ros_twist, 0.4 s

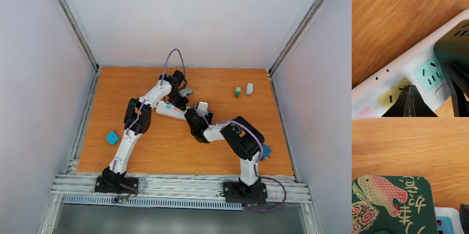R 406 -98 56, 89 -17 -43, -18 -98 2, 90. L 425 -7 43, -11 -44 -89, -64 -65 41, 0. Camera -137 24 999, 47 1 -88, 4 -100 1

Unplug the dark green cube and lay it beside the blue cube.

right_twist: {linear: {x: 0.000, y: 0.000, z: -0.001}, angular: {x: 0.00, y: 0.00, z: 0.00}}
right_gripper: {position: 0.091}
left_twist: {linear: {x: -0.001, y: -0.002, z: 0.002}, angular: {x: 0.00, y: 0.00, z: 0.00}}
left_gripper: {position: 0.000}
